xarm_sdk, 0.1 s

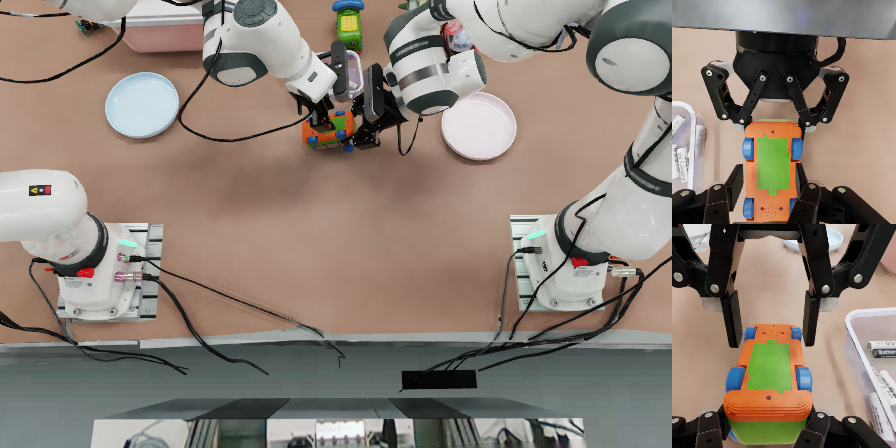R 283 -38 56, 2 73 -68, 100 -1 1, 61. L 286 -1 113, -1 -32 -95, -100 -2 1, 52. Camera -242 -14 1030, 28 0 -96, -2 -100 -1
right.set_servo_cartesian([282.6, -37.7, 55.7, 179.2, -47.1, 89.7])
right.set_gripper_position(582)
left.set_servo_cartesian([286.1, -1.4, 113.3, 179.2, -18.8, -88.6])
left.set_gripper_position(500)

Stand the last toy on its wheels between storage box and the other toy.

right.set_servo_cartesian([282.6, -37.8, 55.6, 179.2, -47.1, 89.7])
right.set_gripper_position(202)
left.set_servo_cartesian([286.1, 17.4, 123.0, 180.5, -16.2, -89.4])
left.set_gripper_position(494)
